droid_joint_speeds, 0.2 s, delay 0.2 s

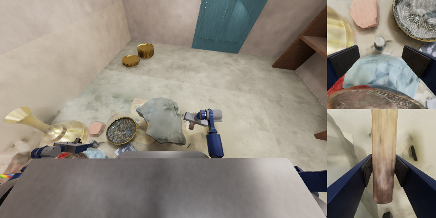R joints -88 107 89 -99 -24 78 19, 530 -237 247, 39 -12 -91, -35 -94 -3, 36. L joints -61 -61 82 -100 -35 48 11, 384 587 151, 43 -5 -90, -13 -99 -1, 85. Torso joints 55. Base. Camera 120 -1 973, 59 -1 -81, 0 -100 1

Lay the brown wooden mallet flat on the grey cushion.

[0.03, 0.07, -0.09, -0.03, -0.07, 0.06, -0.01, 1.00, 0.00, 0.00, 0.00, 0.00, 0.00, 0.00, 0.00, 0.00, 0.000, 0.000, 0.000, 0.00]
